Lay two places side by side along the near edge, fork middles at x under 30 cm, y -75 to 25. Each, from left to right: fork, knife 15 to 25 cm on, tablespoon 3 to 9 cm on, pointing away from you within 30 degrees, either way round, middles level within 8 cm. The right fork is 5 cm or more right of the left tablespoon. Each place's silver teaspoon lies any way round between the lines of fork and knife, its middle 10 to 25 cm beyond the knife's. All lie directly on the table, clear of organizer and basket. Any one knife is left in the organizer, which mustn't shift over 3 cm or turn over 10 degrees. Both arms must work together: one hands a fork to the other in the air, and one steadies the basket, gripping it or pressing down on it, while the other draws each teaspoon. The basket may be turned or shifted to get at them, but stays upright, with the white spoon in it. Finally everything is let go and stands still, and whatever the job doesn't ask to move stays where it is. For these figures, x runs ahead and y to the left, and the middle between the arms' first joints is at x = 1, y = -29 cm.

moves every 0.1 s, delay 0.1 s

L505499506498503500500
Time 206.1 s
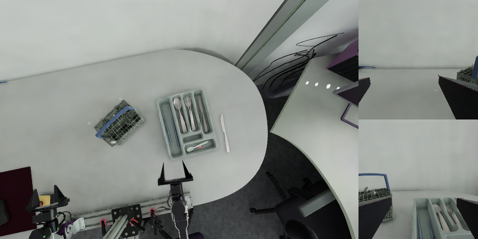C585 R493723222486502599599499514089 L344722194481500598598500519088

L510499511496506501500
L518502520492510502491
L523504527489512502491
L519506523490510501495
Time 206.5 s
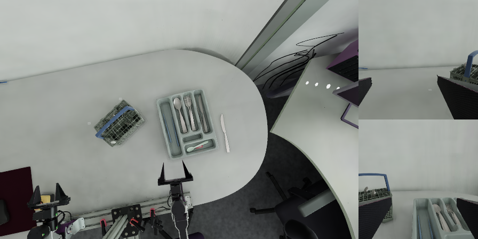C585 R493723222486502599599499514089 L349720198490504599600502509082

L519511523490509501493
L522511525491510502494
L523512525491510502500
L524514526491512503494
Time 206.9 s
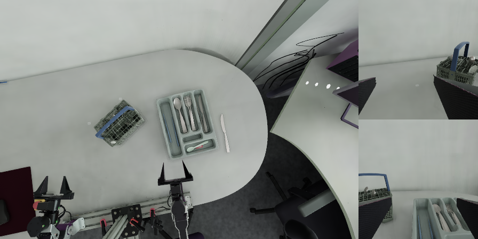C585 R493723222486502599599499514089 L357722207504514599600505495074

L526514527491513503494
L518513522492510502500
L519511522491511502494
L522509525491514503494
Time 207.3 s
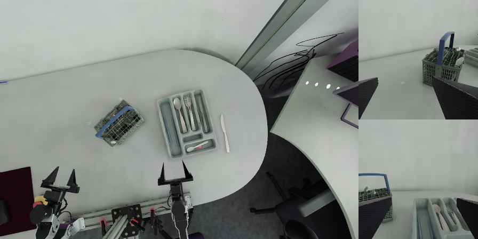C585 R493723222486502599599499514089 L366725216520523595597507478068

L525508529491516503492
L524510529490516502495
L524510529489516502492
L524509530490515503494
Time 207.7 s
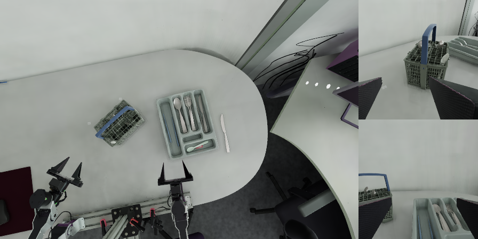C585 R493723222486502599599499514089 L377726226540534585589507456058

L514506520494509502500
L513506517494508501495
L515507516494510502495
L515505518495510502500
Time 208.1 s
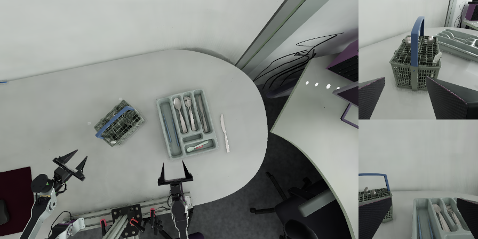C585 R493723222486502599599499514089 L384728233551542575581505442051

L508505512496505501500
L506505510496504501495
L507504509496505501495
L508503510497505501500
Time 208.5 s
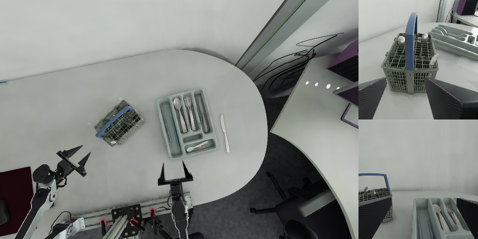C585 R493723222486502599599499514089 L388729237557546568576503435046

L506503508498504501500
L506504507498504500500
L505504506497504500500
L505504506497503501500
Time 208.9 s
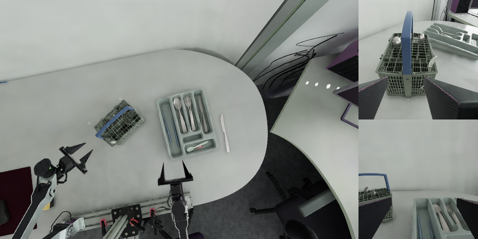C585 R493723222486502599599499514089 L390729240561548563571502430045

L505503506498503501500
L503502504
L501503502
L500502501
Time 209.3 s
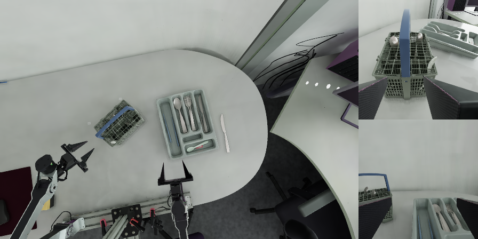C585 R493723222486502599599499514089 L392729242562550560569501428045

L500502501
hold
L500502500
hold
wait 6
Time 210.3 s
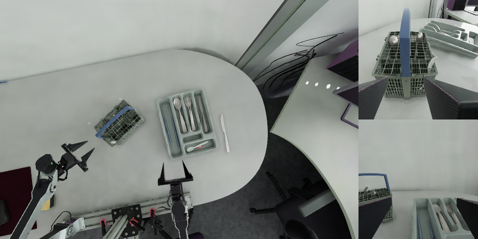C585 R493723222486502599599499514089 L392730242562550560569501428045

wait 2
L503505504
L507509508
L512516513500500500494
L514519516499500500494
L511518513
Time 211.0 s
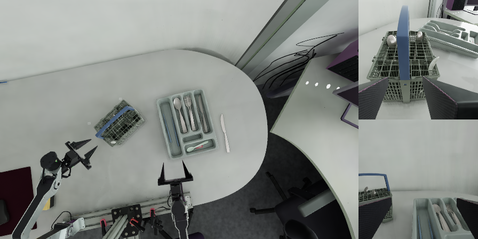C585 R493723222486502599599499514089 L395733245563550559568501427041

L510513512499499500495
L509508512500499500495
L509505511
L506505509
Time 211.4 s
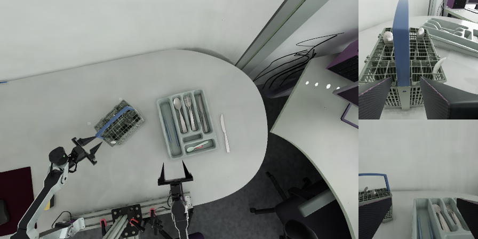C585 R493723222486502599599499514089 L400738249563550559568500427035

L504503506
L503504505
L503504505
L504505506
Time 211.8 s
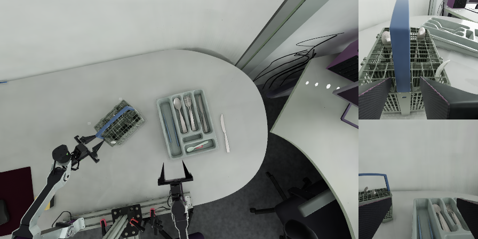C585 R493723222486502599599499514089 L401739251564550559568500427035

L504505506
L502503504
L500502502500499500465
L499500502500499500465
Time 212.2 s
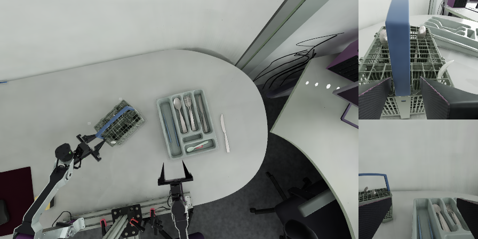C585 R493723222486502599599499514089 L403741253563550559568500427028

L499499501501499500480
L499500501501499500484
L499500501500499500484
L499499502501499500484
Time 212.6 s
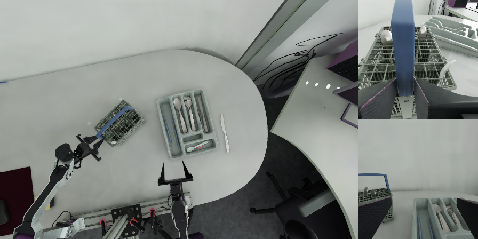C585 R493723222486502599599499514089 L403741253563550559568500427017

hold
hold
hold
hold
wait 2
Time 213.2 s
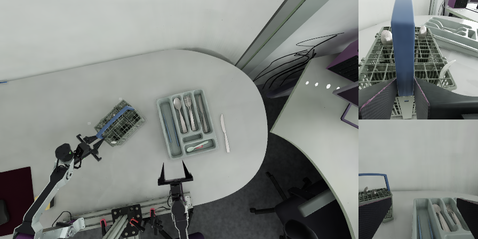C585 R493723222486502599599499514089 L403741253563550559568500427017

hold
R492501505499496499500 L498500497500496500490
R485501509498492498500 L496499494500492500490
R476505515496488497500 L495500488499488501490
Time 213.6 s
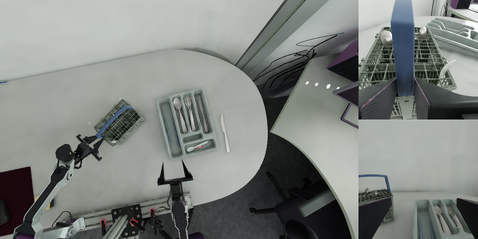C585 R491722223483501599599499517089 L402741253561549562571501430017

R470506519495486496500 L494500484499485501490
R475509515494488496500 L497500486500489500490
R475510516493488496500 L498500485500490500490
R471506518495486496500 L497500485499487500490
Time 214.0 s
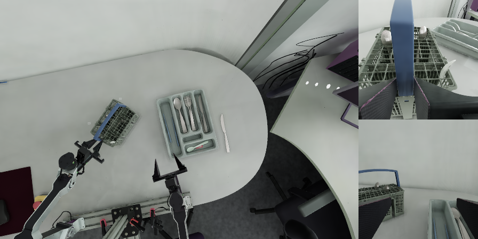C585 R481723229467506594594496533089 L400741250547550573583501445017

R476505516496488497500 L498500487499490500490
R475507516495488497500 L499500487499490500490
R471505518495486496500 L498500487499486500490
R476504516496488497500 L498500489499489500490
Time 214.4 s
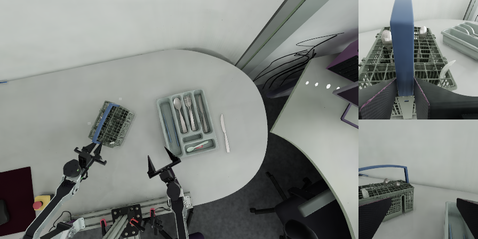C585 R471724235451511586586494550089 L398741246533550580592501461017

R476504517496488497500 L499500489500490500490
R471503518497486496500 L499500489500487499490
R476502516497489497500 L499500490499490500490
R475503516497488497500 L500500491499490500490
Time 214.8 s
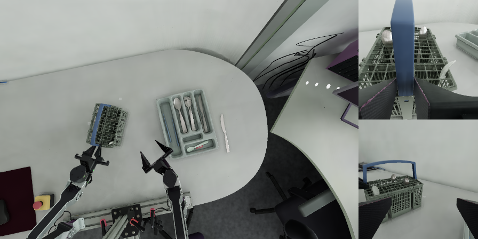C585 R461725241437518576576492565089 L397741243518549585598501479017

R470502518497485497500 L499500491499486500490
R475503516497489497500 L500500493499489500490
R475504517496488497500 L501501493499490500490
R470503518496484496500 L499500494499487500490
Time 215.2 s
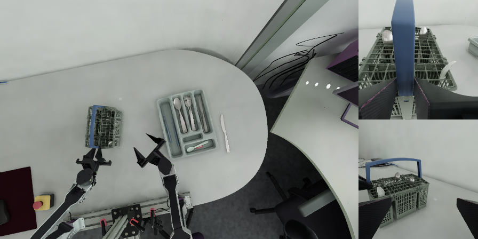C585 R452725247426522564564492577089 L396741240503550587600500496017

R477502516497489497500 L499500495499490501490
R477503517497489498491 L500500496499489501490
R472504518497484497491 L498500496499485500490
R479504516497489497495 L500500498500490501490
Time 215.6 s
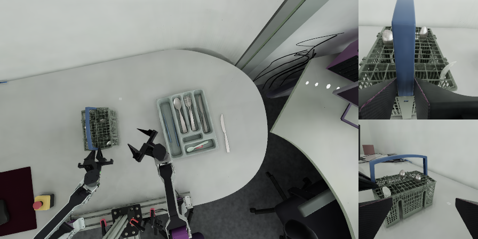C585 R442726253417528548548493588084 L394741238487550586599500515017

R479504518497489497488 L503501500
R474505519497484496488 L502501500
R481504517498489498493
R483505516497490498482
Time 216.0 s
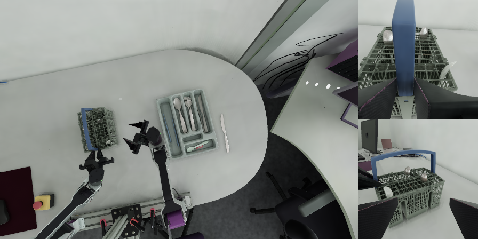C585 R434728260411534531531494595070 L394741238481550585598500521017

R483505514497488497483
R483505516497489498490
R489503511498494499500
R491503509499494499482
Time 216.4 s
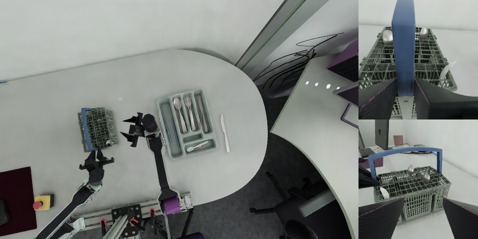C585 R429730265409538517518497598054 L394741238481550585598500521017

R490503507499493499483
R490503508499494499490
R491503506499495499500
R493502505499496499500
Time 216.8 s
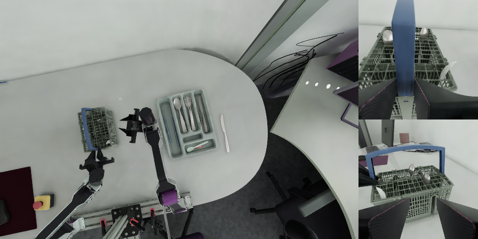C585 R426731267409539510510498599037 L394741238481550585598500521017

R493502505499496499500
R493501505499495499500
R493502505499495500500
R495501503
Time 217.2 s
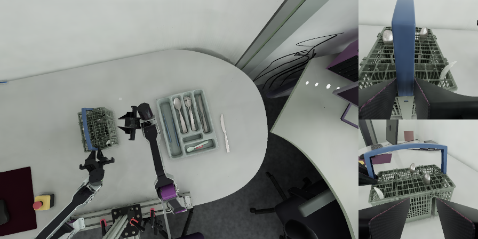C585 R424731269409541504504499600037 L394741238481550585598500521017

R497501501
R498500499
R498500499
R498500499
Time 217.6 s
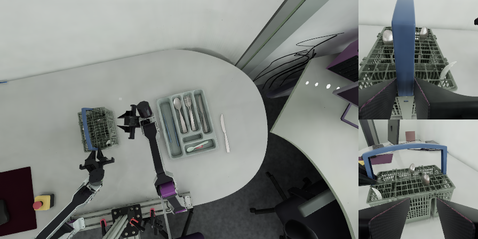C585 R423731270409541503503500600037 L394741238481550585598500521017

R498500499
R499501498
R499501498
R499500499
R498500499
R498500499
R499501499
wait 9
R491502500498500500500
R481504501496500500500
R470507501495499500500
R465509503494499500500
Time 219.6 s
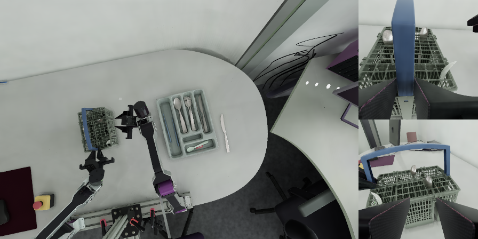C585 R418732269408540500502504600037 L394741238481550585598500521017

R470509504495500500500
R471509504496500500500
R473508504497500500500
R476507503498500500500
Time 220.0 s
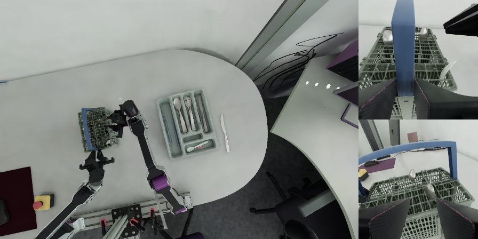C585 R406736270408540496501512599037 L394741238481550585598500521017

R481508502
R486508502
R488507502
R492504502
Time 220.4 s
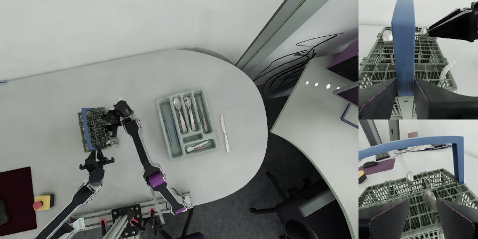C585 R399738270408539495500514599037 L394741238481550585598501521017

R493504501
R494503501
R493504501
R493504501
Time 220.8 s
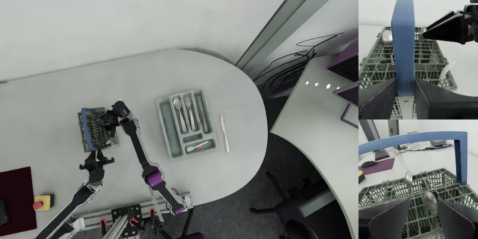C585 R396740270408540495500514599037 L394741238481550585598501521017

R493504501
R494503502
R497501502
R499500502
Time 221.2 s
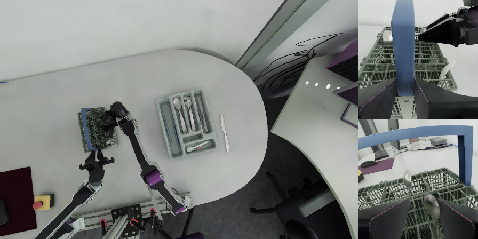C585 R394741270408540495500514599037 L394741238481550585598501521017

R500499502500501500463
R500499502500501500463
R500499500499500500478
hold
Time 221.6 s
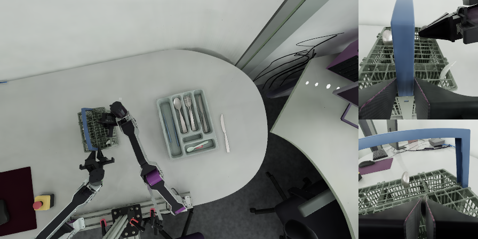C585 R394741271408540496501512599005 L394741238481550585598501521017

hold
hold
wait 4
R501494501
R501488501
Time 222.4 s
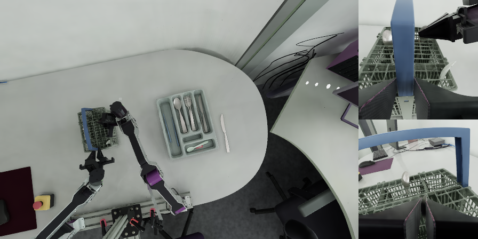C585 R394741271408540496501513599005 L394741238481550585598501521017

R501476501
R501467501
R500459502503500501496
R501458503503500501496
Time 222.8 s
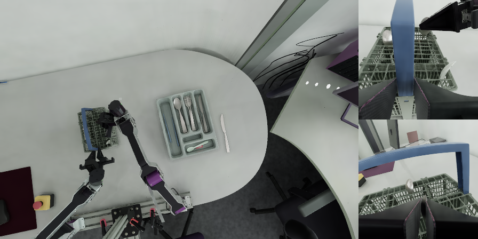C585 R394734270409541494501516599005 L394741238481550585598501521017

R501463503503500501496
R501468502
R500472501
R500481500
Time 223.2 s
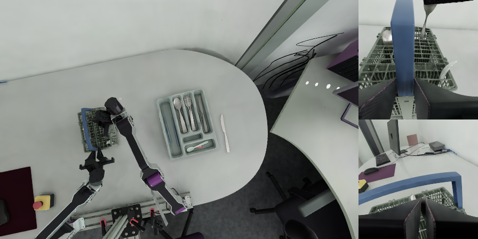C585 R395723271409541495502515599005 L394741238481550585598501521017

R499484499
R499485499
R499484498
R499485498
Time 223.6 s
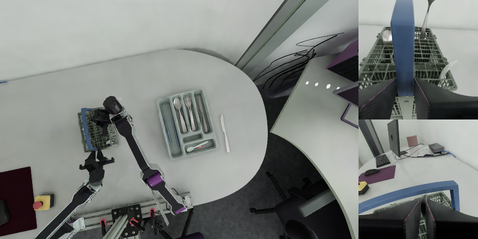C585 R395719271409541496501514599005 L394741238481550585598501521017

R499487499
R499488500
R499489500
R499493500
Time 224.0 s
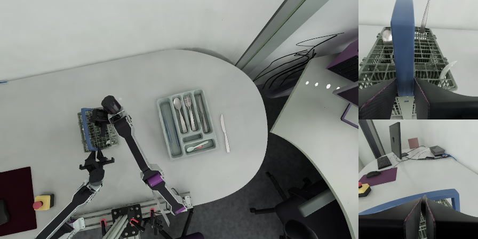C585 R395714271409540495501513599005 L394741238481550585598501521017

R499496500
R499498500
hold
hold
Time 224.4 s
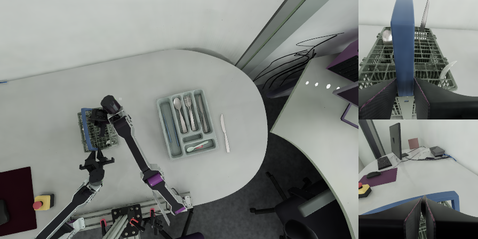C585 R395713271409540495501513599005 L394741238481550585598501521017

R509498499501500496496 L500500500500500500524
R520498498501500493496 L500500500500500500524
R530498497502500488496 L501494494500500500519
R537499496503500485496 L502488487
R528495498503500489496 L503487488
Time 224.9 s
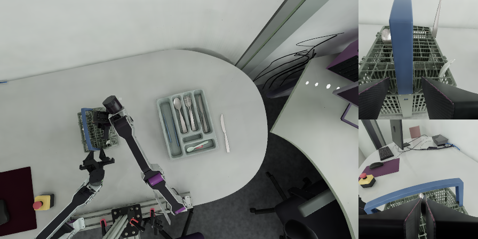C585 R402715267415552492500514599005 L395741237482551584598501520039

R520502492502500489496 L498482483502503500500
R518511485503500486496 L492479475501505500500
R516512483501500488496 L492478476501505500500
R514511477502498488496 L483482484502510499500
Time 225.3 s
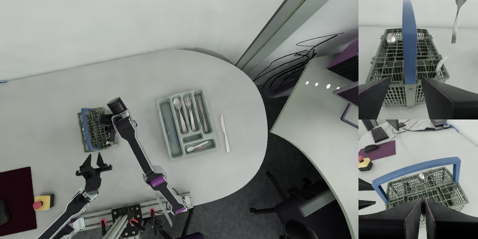C585 R411717265425566495503511599005 L394735230486551585599502516040

R514515472503498485496 L474489489502515499500
R511512476501499488496 L470492492503509498500
R511512475501498488496 L469492493503509498500
R514516475502498485496 L468493493502513499500
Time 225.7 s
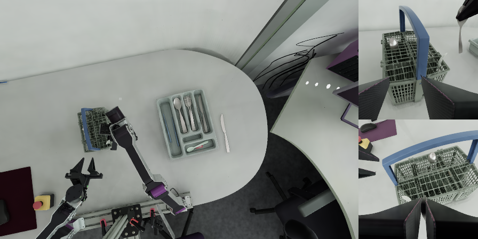C585 R416723256438578494503510599005 L388732226503550586600501495040

R511513478502498488496 L469493495502508499500
R510513475502498488496 L469492497503508499500
R514516474502498485496 L470494498502513499500
R511512477502498489496 L471496499501507499500
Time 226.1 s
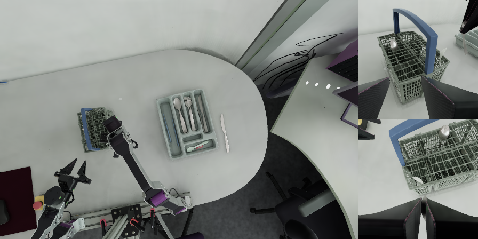C585 R421729247454589495503507600005 L379730224522549584597501474040

R511513477502498489496 L472497503501507499500
R515517475502499485496 L476499506501513499500
R510513478501499488496 L475500507500508499500
R509515477501498488496 L477502512499508499500
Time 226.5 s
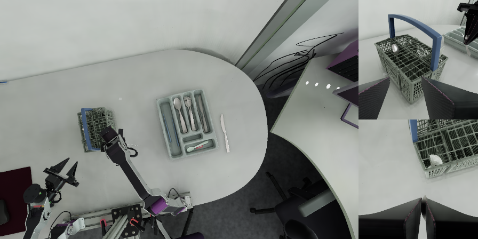C585 R425735238470595496502505600005 L371728225537546581591501458040

R513519476502499485496 L480502515500512500500
R510517479502498488496 L481503515499508499500
R506521482501498489496 L484505517498508499500
R506527484502499487496 L487505520499512499500
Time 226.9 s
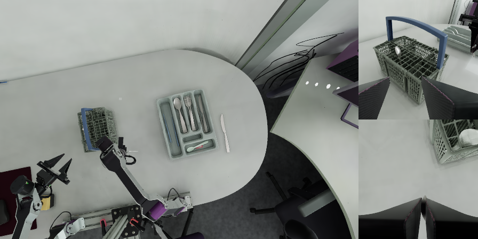C585 R429742229488599496501504600005 L365728229550545574582501443040

R505530484502498488496 L486505522499511499500
R500534487500498489496 L487507524498509499500
R499537492501499489496 L490506525499510498500
R497540494501498490496 L491506527499512498500
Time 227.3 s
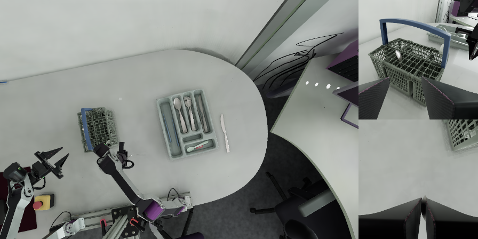C585 R430753224503600498501502600005 L362728236563543564571502429040

R498526495500498493496 L492507518498506499500
R499521498500499495496 L492507521498507499500
R499519501501500497496 L493505523499511499500
R499519500501500497496 L491505527499511499500
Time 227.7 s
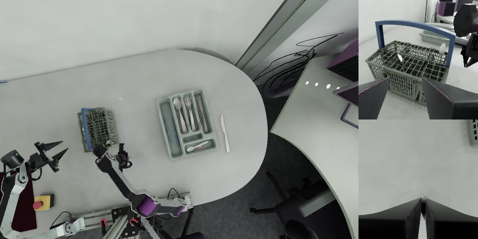C585 R429764222512599498500502600005 L361729243572542554559502419040

R500513499 L493507518498505499500
R500510500 L494506515498504499500
R501509501 L495504512499505499500
R501509501 L494503514500505499500
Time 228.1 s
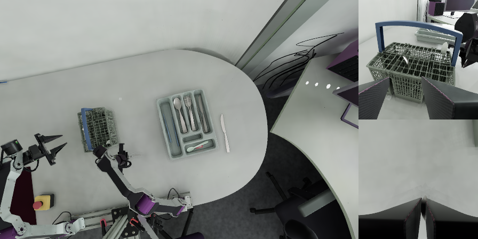C585 R428767222514599499500501600005 L359729250578542546550502414040

R501509500 L495505512499504500500
R502508500 L496505510499503500500
R502507500 L496504509499503500500
R501507500 L497504509499504499500
